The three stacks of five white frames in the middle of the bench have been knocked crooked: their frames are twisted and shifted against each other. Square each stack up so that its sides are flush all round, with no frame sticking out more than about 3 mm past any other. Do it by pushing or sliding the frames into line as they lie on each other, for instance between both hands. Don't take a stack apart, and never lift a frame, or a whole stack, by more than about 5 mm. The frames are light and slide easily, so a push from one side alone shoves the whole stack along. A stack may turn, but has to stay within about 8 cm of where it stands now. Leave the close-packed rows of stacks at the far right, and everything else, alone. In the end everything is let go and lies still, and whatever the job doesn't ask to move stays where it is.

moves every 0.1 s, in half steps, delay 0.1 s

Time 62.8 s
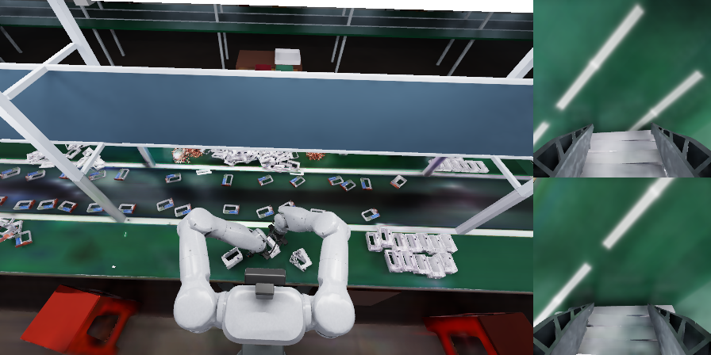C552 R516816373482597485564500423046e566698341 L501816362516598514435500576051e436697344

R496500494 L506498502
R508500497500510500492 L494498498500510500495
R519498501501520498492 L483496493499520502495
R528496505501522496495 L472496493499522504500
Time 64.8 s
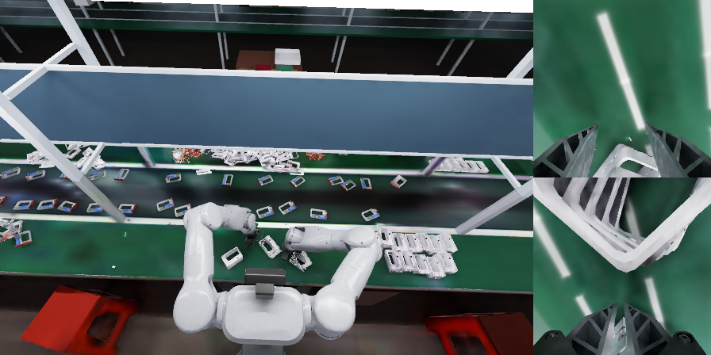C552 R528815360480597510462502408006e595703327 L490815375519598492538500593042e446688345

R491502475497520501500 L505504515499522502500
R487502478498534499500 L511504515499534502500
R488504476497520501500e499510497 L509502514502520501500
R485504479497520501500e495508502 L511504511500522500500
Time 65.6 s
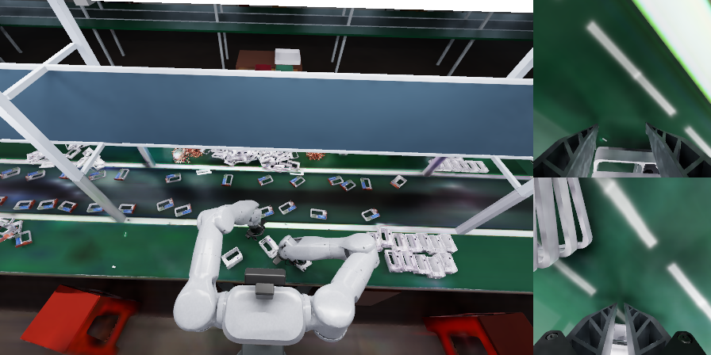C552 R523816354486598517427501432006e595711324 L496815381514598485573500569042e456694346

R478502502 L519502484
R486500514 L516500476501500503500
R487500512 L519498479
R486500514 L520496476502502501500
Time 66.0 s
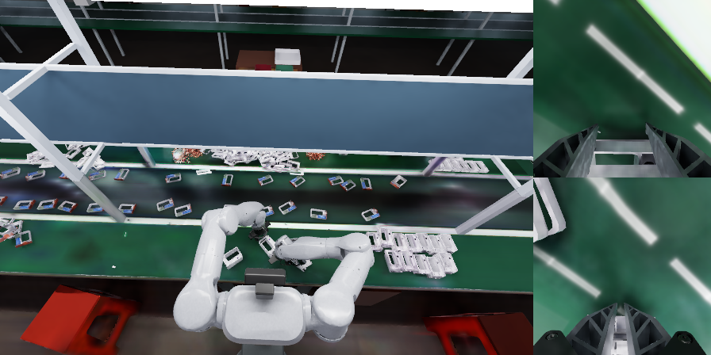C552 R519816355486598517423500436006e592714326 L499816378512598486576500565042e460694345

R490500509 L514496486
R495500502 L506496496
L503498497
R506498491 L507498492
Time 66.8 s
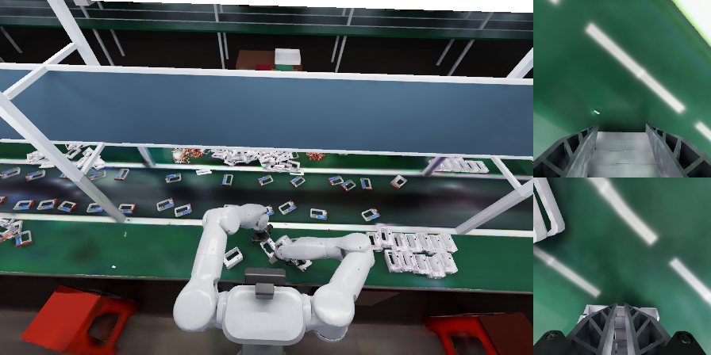C552 R519816354486598517423500436006e593714325 L502816374512598486577500564042e461692345

R522490494500476500500 L481488505498476499500
R523488501500478500500 L476488508499476497500
R522486509500474500500 L481486499499474497500
R523484511500466500500 L481482493500466500500
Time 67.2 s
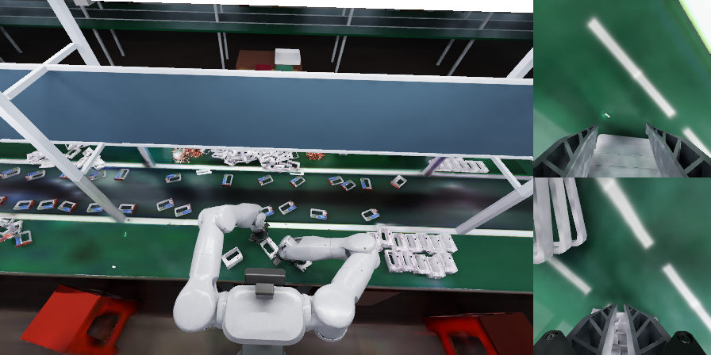C552 R523814353483597514435500424006e596710324 L499815375515598487566500575042e456690346

R524482520501466498500 L484480487500464500500
R523482524501466498500e496448516 L484480485498466499500
R518482526503466499500e488444519 L488482482498466499500
R518480531503466499500 L490482481501464498500
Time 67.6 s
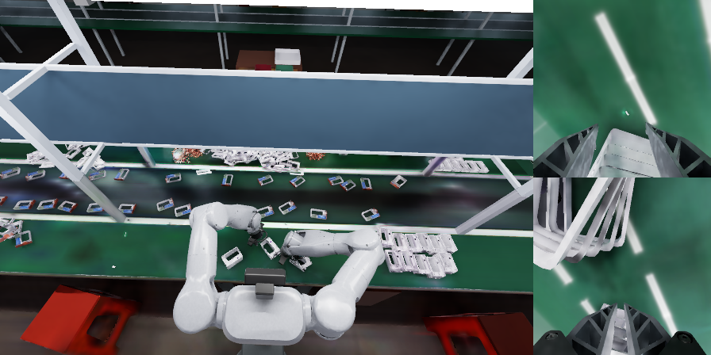C552 R526812355479597509457499410006e597702325 L495812372517598491544501590042e450685345

R512480529501464498510 L492480477501464498500
R511480532503464499510 L494480478500464500500
R505488521503480499506 L499486487500480500500
R505494510 L502494494
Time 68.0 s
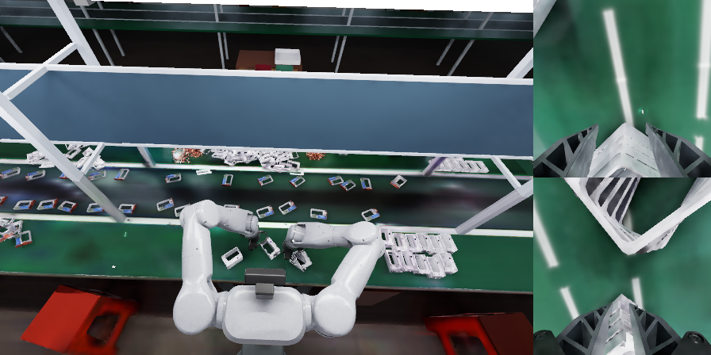C552 R528808360477597504481500402014e594695329 L494809368519598496520500598042e444681344

hold
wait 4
R501504509500484500509 L499502491500484500504
R499508519500466500509 L499508480500466500500
R498510532501462498515 L503512471498462499505
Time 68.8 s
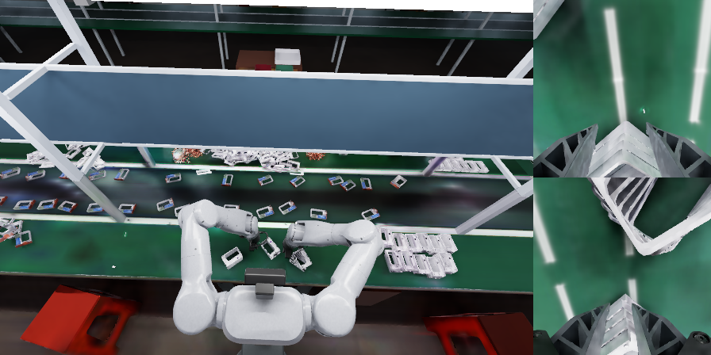C552 R528809361477597502490500401021e592693330 L494808368519598499509499600044e442681344

R494512532501462498511 L508514469496464499500
R496508520503478499506 L506510479498480499500
R495508517501476498511 L508510480498478499500
R490510520500464500510 L513512479498466499500
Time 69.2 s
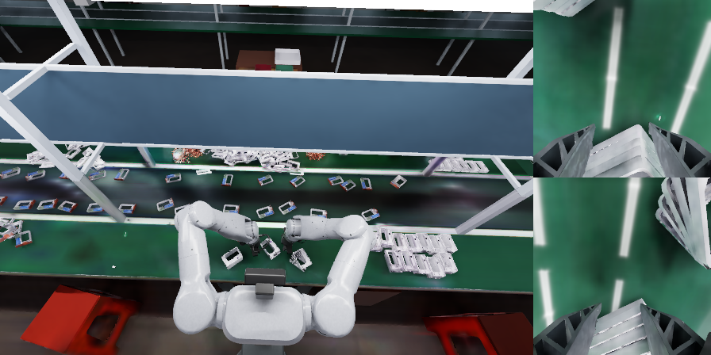C552 R527811366478597497513500401035e585692334 L495810364519598503487499599047e438684344

R484512524503462499514 L517516472498462499505
R482516519501462498509 L519516473498462499505
R478516513498460499505 L522514477498464499500
R479516511500460500500 L523514481498464499500
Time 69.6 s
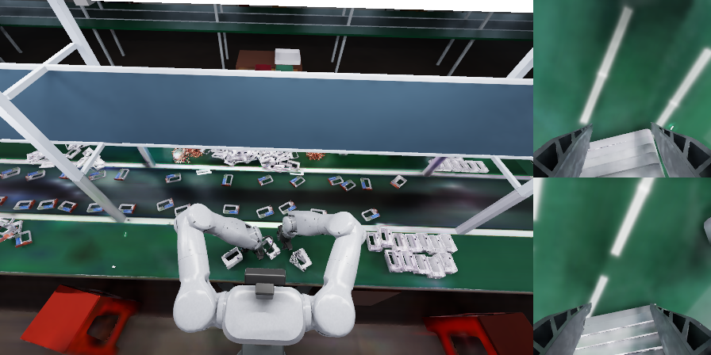C552 R524813370479597491540500409050e577693338 L498813361517598509459499591051e436690344

R476516508500460500500 L526516484499462497500
R475516503501460498500 L527516487499462497500
R476512495499478502500 L527512496500480496500
R478508485496494505500 L527506508502496494500
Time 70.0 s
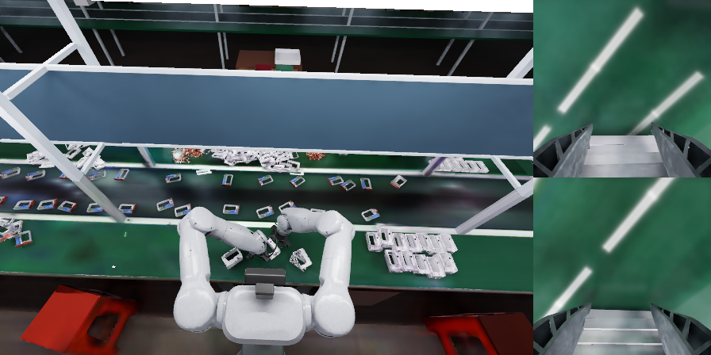C552 R519815371482597486564501423051e569695341 L502815359515598513436500577052e437696344

R489504489497500501500 L514504508500500500500
R493502495501500496500 L508502501497500503500
R502500501 L508500501
R510500508 L506500500
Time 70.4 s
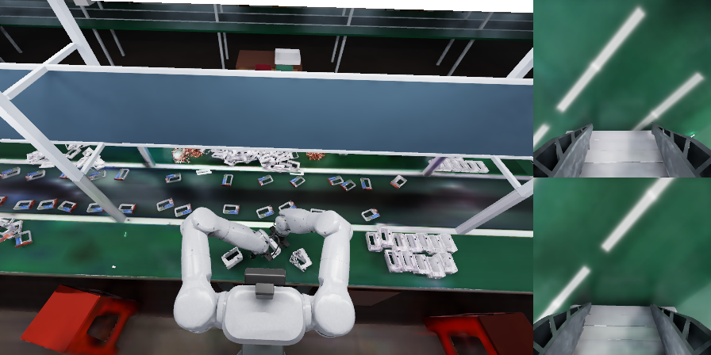C552 R518816370483598486564500423051e567696341 L504816360515598513435500576052e439697344

R510500508 L496498494
R509500506 L486498486
R507490503500500500514 L482488484500500500514
R510478506500500500514 L487478490499500502514
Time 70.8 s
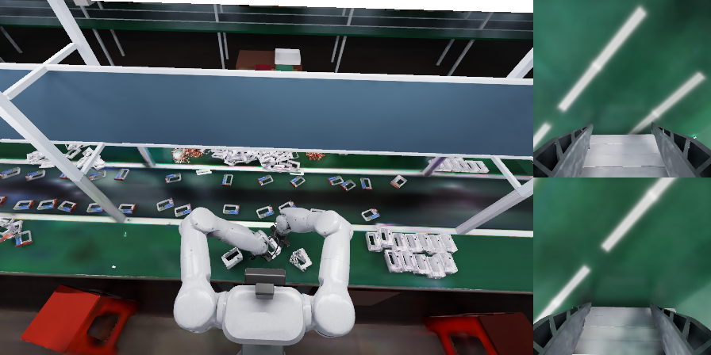C552 R519815371483597485565500424054e568695341 L503815358516598513435500576055e437697344

R510472508500500500507 L490474494500500500507
R508472507 L491474496
R506472507500500500518 L493474497500500500518
R504470506502500501518 L494472498499500502518
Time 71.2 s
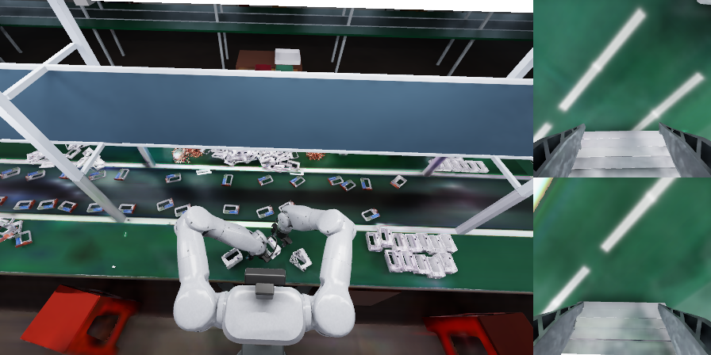C552 R521811372484598485565499424068e569692340 L501810357516598513436500576069e434693343

R502470505502500501510 L496470499500500500509
R503470503 L496468499
R504468506 L494470498
R504468506 L494470498
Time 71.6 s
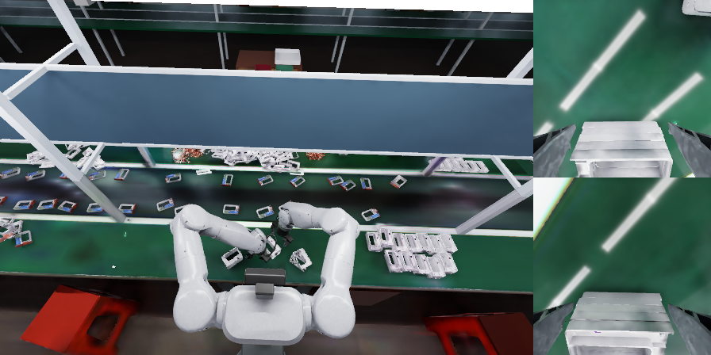C552 R522805373484598486565500424081e571688340 L500804356516598513435501576082e432689342

R504468506 L494470498
R503470503 L496470499
R501482503 L498482499
R501494503 L499494502
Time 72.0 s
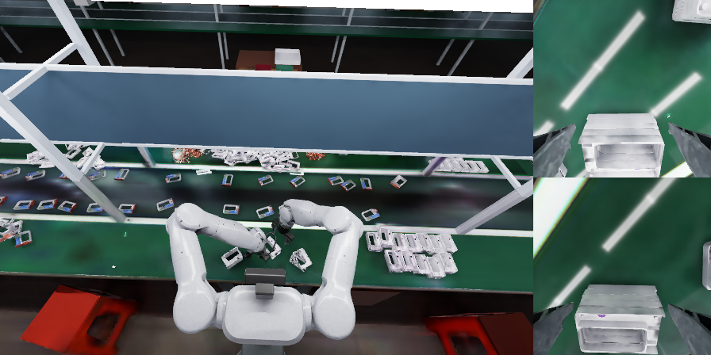C552 R523799374483598486565500424081e573684339 L500799356516598513435500576082e430685341

hold
hold
R532500500e517494494
R611500492502502494500e555474475
R687498468506504491500e596458448
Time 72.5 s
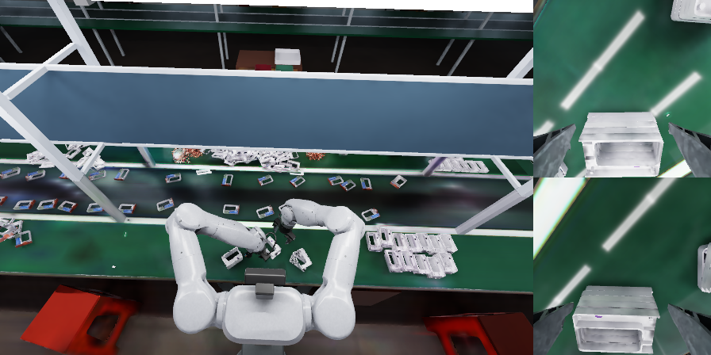C552 R528799373484598486565500424081e576682337 L499798356516598513436500576082e430685341

R702496434501506498500e616454425
R662496411495508507500e605464419
R593496429495508507500e571480440
R532496468499504504500e531492471
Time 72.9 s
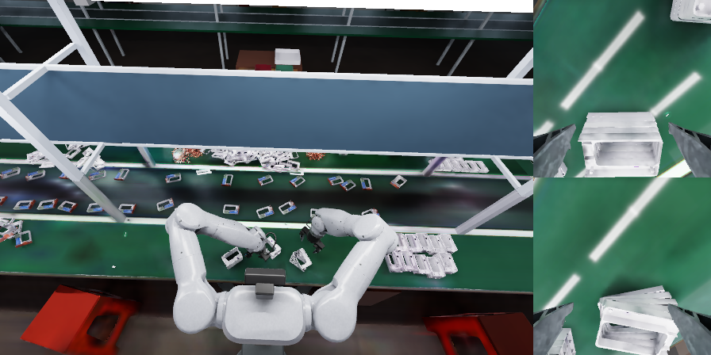C552 R562799360484598486563499423081e594675325 L499798356516598513435500576082e430685341

R504498495
hold
hold
hold
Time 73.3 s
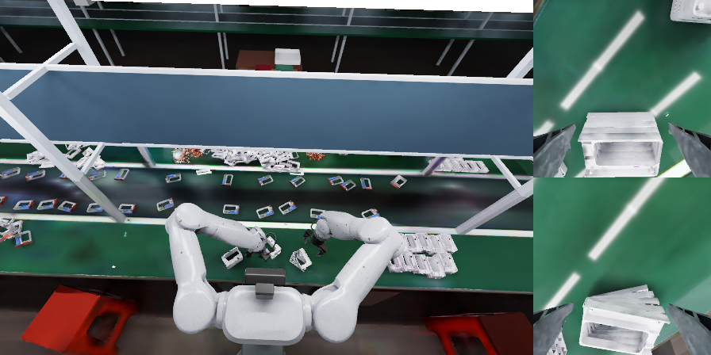C552 R564799358483598486563500422081e597675322 L499798356516598513435500576082e430685342

L509500499e511500504
L538502496502502501500e538502513
L578502492e575508521
L613502476e605512522
L630502459502504501500e621516515
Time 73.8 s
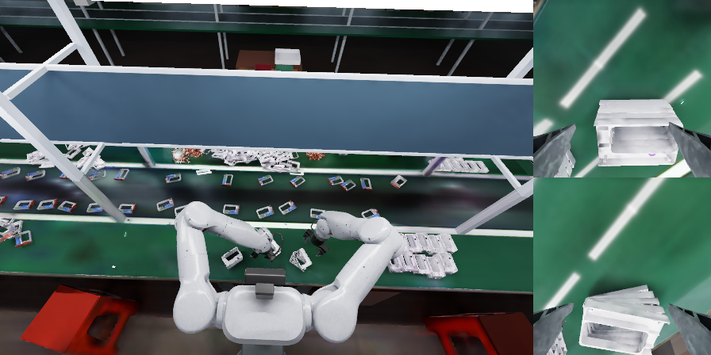C552 R564799358483598486563500422081e597675322 L510798355515598513435499576082e440685344

L635502441502506501500e624518506
L627502430499506497500e615518496
L600500432e592514489
L561500453e559510491
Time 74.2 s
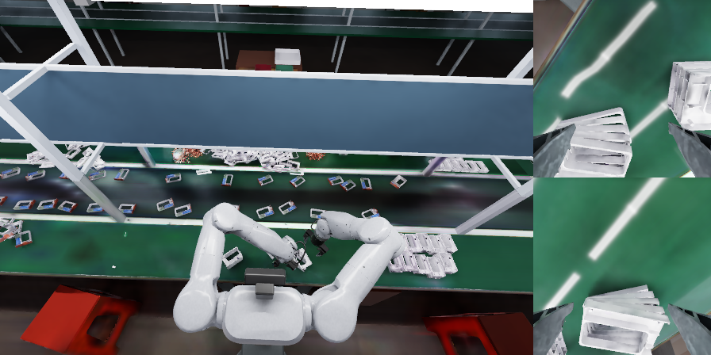C552 R564799358483598486563500422081e597675322 L535798344515598513436499577082e462688345

L527502476e526506495
L507502494
hold
hold
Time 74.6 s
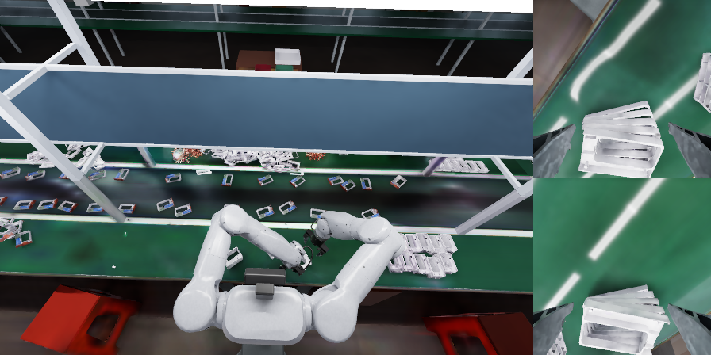C552 R564799358483598486563500422081e597675322 L540798340516598513437500578082e468689344

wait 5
R498510499500500500468 L501512498497500501468
R498522499500500500468 L501524498497500501468
R497530497500498500481 L498530499500498500482
R497532497 L498532499
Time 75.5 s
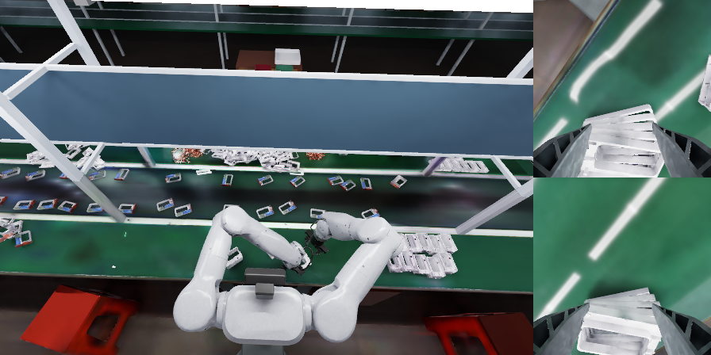C552 R564801358483598486563500422052e597676323 L540801340516598513437500578052e469691344

R497532497 L499532497
R496530499 L499532497
R496530499498498499500 L499530497
R496530499e479516520 L498530499500498500500e498534499
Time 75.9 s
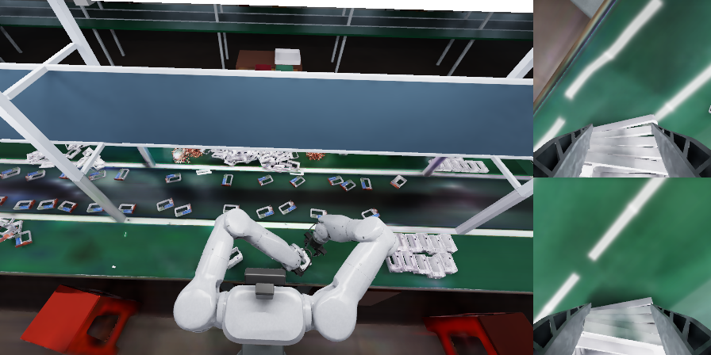C552 R564807357483598486563500423051e595680326 L540807340516598513436500577051e471696344

R495530496500498500495e480514518 L502530501500498500495e496536499
R496530494500498500495 L504530501497498501495
R494530493 L505530504
R494528493 L503526503
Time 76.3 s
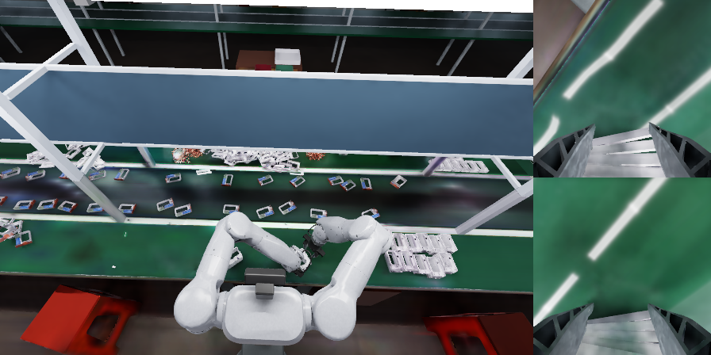C552 R563813357482597486564501423046e593683329 L541813340515598513435500576047e471701343

R487516489 L510516508501500498500
R481506484497500501500 L518506516e499520497
R474500479 L521502517503500497500e499520497
R477500482497498503500 L518500514
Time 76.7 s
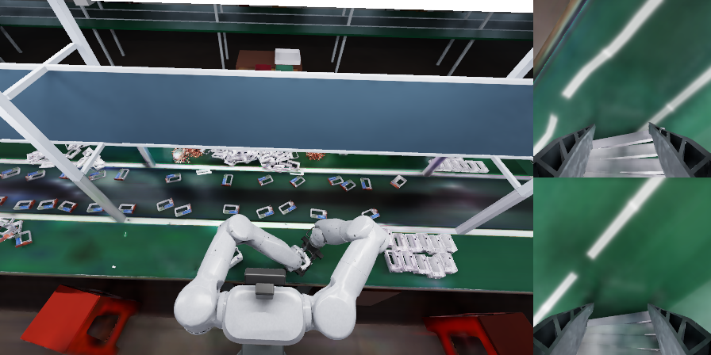C552 R560816355482597485564500423046e592685329 L544816342516598514436500577047e472704342

R486500486497510503500 L506500511501512498500
R497500492499524502500e507496494 L501498509501524498500
R509498493500526500491 L486496509502526501500
R518496498501524498491 L474496505500524504500
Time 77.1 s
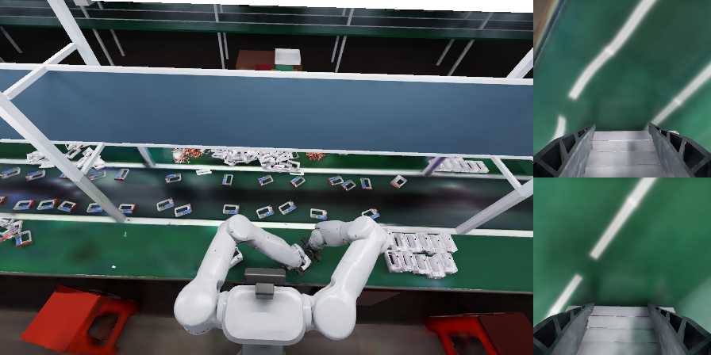C552 R559816353480597487556500417044e593685329 L545816343519598512445501583047e472705342

R526496504501524496495 L468498500498524506500e476490508
R520498504501516498500 L478498502499516502500e478498506
R516498498500522500492 L483498506500520500500
R518496492500534500492 L480498507500534500500
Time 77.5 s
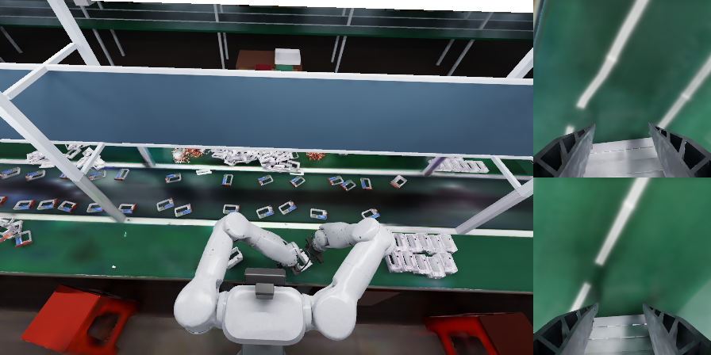C552 R563816353480597490542500409036e596684326 L541816343519598508459500591047e468702344

R521496485500540500487 L473496519499536502500
R519496484500540500491 L474496522501536503500
R514496480500538500487 L478496528502536501495
R513496477502538501491 L479498526502536501495
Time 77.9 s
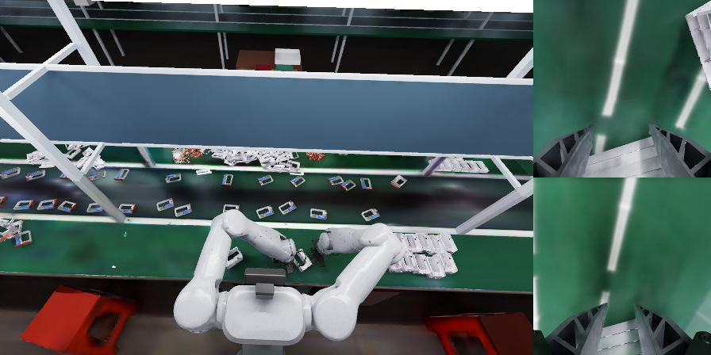C552 R568815350479598496515500401021e602684320 L537815345520598502486501599046e467697344

R510496476499538502489 L483498532502536501500
R506498474499538502493 L488498530502538501500
R501498475500538500495 L490498535504536501500
R498498471499540502500 L494500532501536503500
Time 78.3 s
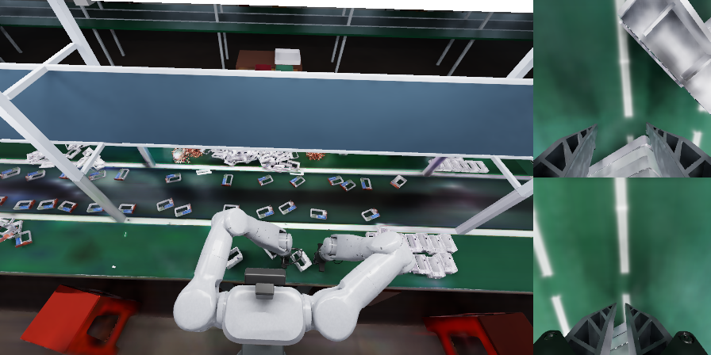C552 R570815346479598503487500401006e608685313 L535815350521598496514501599043e469693344

R493498474499538502500 L498500532502538501500
R491498473499538502500 L502500533504538501500
R487500473499538502500 L503500529501536503500
R485502473499538502500 L508500529502536501500e515518495
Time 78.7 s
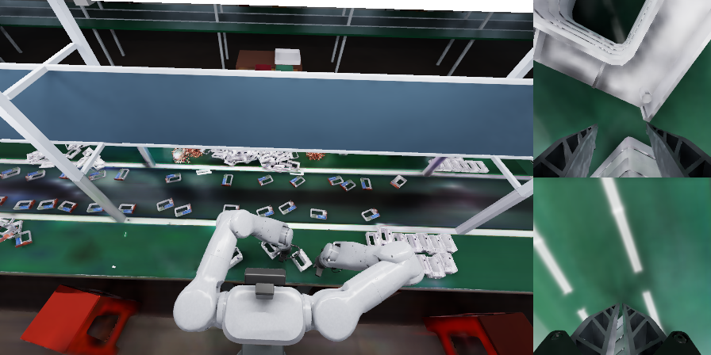C552 R569815341480598509459501409002e613687306 L535815355519598491541501591043e474692343

R480502475499538502500 L511502526502536501500e512526496
R478502474499538502500 L517504517500536500500
R477504476499536502500 L521504517500538500500
R474504479497536501500 L518504516500538500500
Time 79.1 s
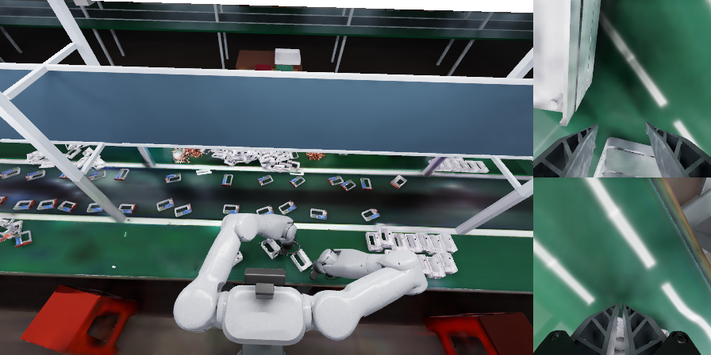C552 R566815337484597515435501424002e616691301 L538815359516598487565500576043e478697341

R472504483497536501500 L521504513502536501500
R469504486499536502500 L520506510501536503500e521540485
R477504493497520501500 L519504495501522503500e509530493
R482502502 L521502478
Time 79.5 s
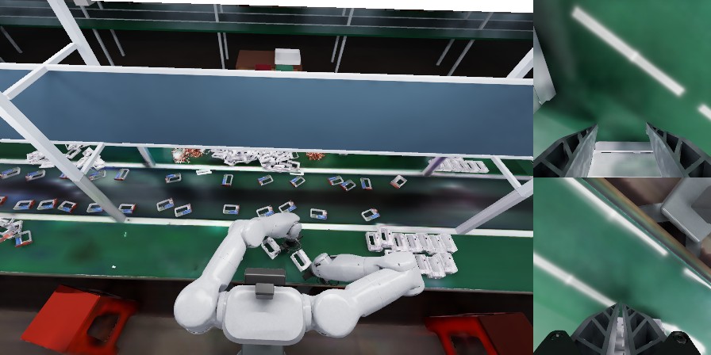C552 R562816335488597519417501444002e616694301 L542816362510598484583500556043e484702338

R489500513 L517500472502500501500
R491500512 L513500479
R494500504 L506498490
R497500503 L503498497e492506503
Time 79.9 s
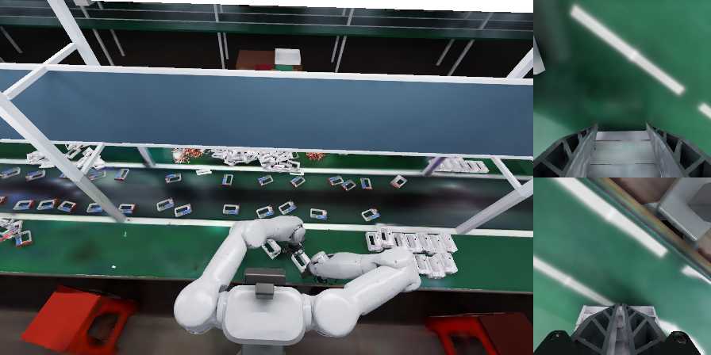C552 R560816336488598518417500444002e615695303 L545816358510598485583500556043e485703338

R505500493 L505498493e490508503
R511500483 L508500486
R510500480 L504500489
R505498487 L500500496
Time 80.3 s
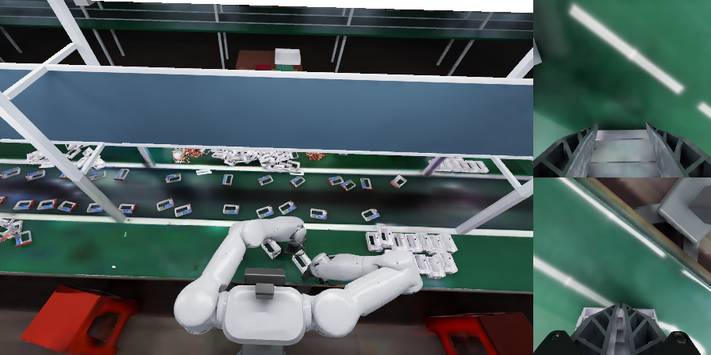C552 R561816334488598518417500444002e616695301 L546816357511598485583500556043e483703338

R511492494502488501500 L488496502500488500500
R519488497502476501500 L478490506498476499500e453500520
R520488499500480500500 L474488511496478499500e449502521
R520486508500476500500 L481488499494472498500
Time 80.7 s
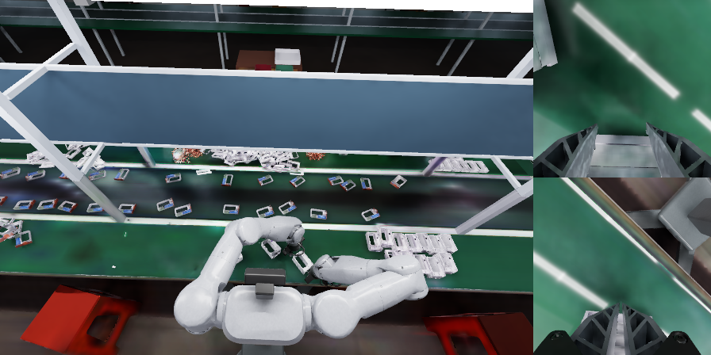C552 R563815332485598517424500435002e617693297 L544815357512598486577500564043e479703340

R523486513500468500500 L480486490498466499500
R524484520501466498500 L480482490500464500500
R523482524503466499500 L479482487500464500500
R519482527503466499506 L482482484500466500500
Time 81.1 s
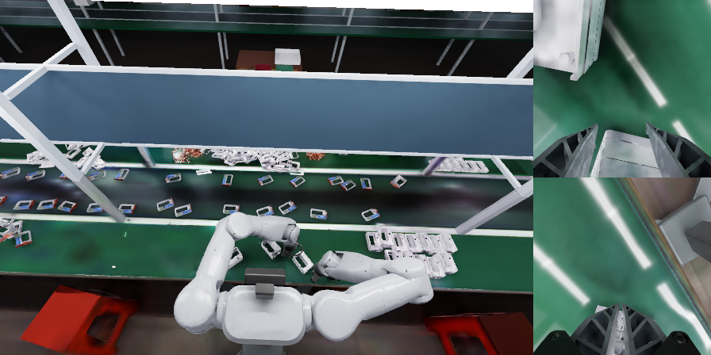C552 R567812333482598512442499418002e618690295 L540812356516598488558500582043e470701343

R517482528501466498506 L484482481500466500500
R514482529501464498512 L488482480500466500500
R512482530503464499510 L492482477498466499500
R508488518501480498505 L496490483498480499500
